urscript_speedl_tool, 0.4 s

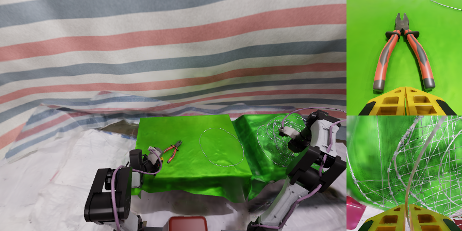R 607 692 409, 11 99 9, 82 -14 55, 3. L -77 769 395, 59 50 64, 74 -1 -67, 0. Camera 790, -1 73 68, 100 1 0

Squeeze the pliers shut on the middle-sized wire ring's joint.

speedl(in_tool([-0.013, 0.031, 0.038, 0.00, -0.01, -0.02]), a=5) # right
rq_move(255) # right
speedl(in_tool([0.000, 0.000, 0.000, 0.00, 0.00, 0.00]), a=5) # left
rq_move(255) # left
